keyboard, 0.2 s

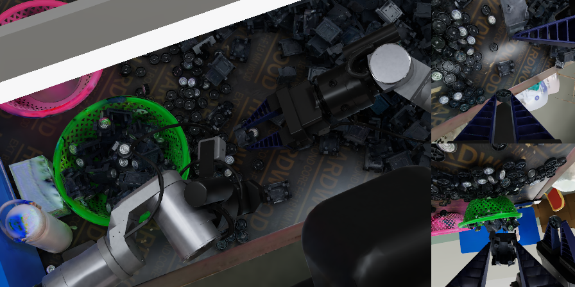R 61 1057 314, -82 50 -30, 26 -16 -95, 40. L 60 1074 208, 40 87 31, 90 -44 7, 23. Camera 1211, 0 96 28, 100 0 0

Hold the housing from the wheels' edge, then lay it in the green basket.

R> f1 s1 k19 e11 l7 x25 L> d6 r3 w10 q3 l2 x19
